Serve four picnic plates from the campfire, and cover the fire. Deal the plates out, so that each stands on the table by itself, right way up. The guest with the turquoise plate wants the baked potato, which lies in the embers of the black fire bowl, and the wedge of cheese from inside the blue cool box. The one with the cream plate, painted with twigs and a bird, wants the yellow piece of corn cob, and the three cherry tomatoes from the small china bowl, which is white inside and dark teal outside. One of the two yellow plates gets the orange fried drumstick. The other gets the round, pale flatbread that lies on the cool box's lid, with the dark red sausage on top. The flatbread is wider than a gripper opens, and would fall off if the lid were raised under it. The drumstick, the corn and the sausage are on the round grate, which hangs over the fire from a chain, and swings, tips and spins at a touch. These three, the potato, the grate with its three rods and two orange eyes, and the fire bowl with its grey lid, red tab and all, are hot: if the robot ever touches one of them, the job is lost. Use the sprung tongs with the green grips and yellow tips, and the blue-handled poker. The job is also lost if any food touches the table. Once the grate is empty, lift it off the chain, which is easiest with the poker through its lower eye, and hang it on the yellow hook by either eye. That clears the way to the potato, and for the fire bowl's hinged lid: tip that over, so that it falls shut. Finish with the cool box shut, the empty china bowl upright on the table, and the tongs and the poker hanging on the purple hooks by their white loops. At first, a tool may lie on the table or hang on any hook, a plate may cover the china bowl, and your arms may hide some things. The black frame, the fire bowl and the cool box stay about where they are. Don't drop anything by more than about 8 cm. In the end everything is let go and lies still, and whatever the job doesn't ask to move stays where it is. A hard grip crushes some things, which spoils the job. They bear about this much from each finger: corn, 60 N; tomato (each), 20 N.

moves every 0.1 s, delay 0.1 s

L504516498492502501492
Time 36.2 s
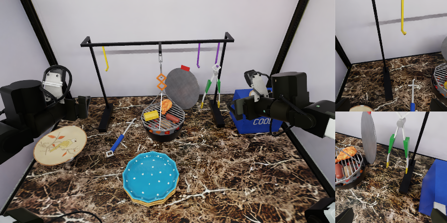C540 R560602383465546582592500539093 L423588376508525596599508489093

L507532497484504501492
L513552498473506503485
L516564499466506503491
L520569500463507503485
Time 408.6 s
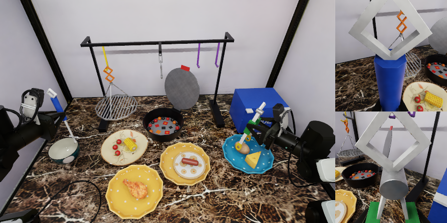C540 R572617375435502576576500565051 L409603372533521592594501466018

R501473505497500500500
R501488504495500500500
R500498504494500500500
R500500504495500500500
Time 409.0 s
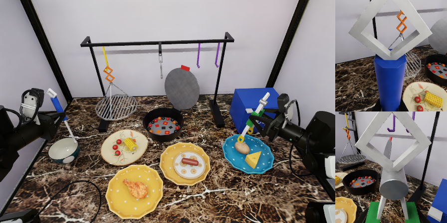C540 R573610375435501576576499565051 L409603372533521592594501466018

R500497504
R500493504
R500491504
R500491504
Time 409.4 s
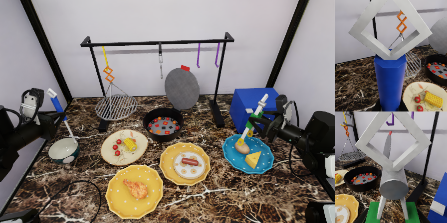C540 R573611376435504576576502565051 L409603372533521592594501466018

R500494502
R500497501
hold
hold
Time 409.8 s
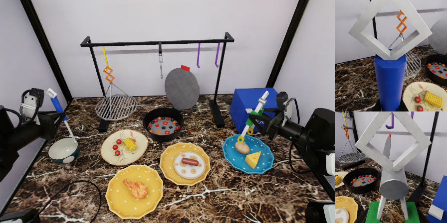C540 R573609376435504576576502565051 L409603372533521592594501466018

hold
R503489505500503504495
R506479509498506508495
R508474520497511518491
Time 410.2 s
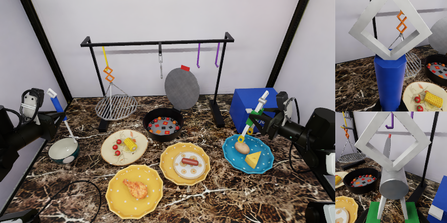C540 R573608377435503576576502565049 L409603372533521592594501466018

R511476530495515526491
R510488538490517532491
R510495543488518534491
R511492546489519535491
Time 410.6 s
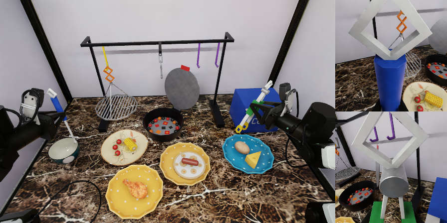C540 R574605385444499583581522555039 L409603372533521592594501466018

R511489547491519535491
R511492548490519535491
R511496548489520534491
R511497547489520534491
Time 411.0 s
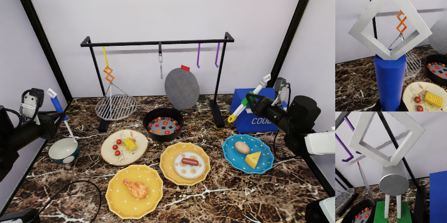C540 R575606399459499591578552535031 L409603372533521592594501466018

R511498546489520534495
R510501544488520534495
R510506543486519533495
R508507539487518531506
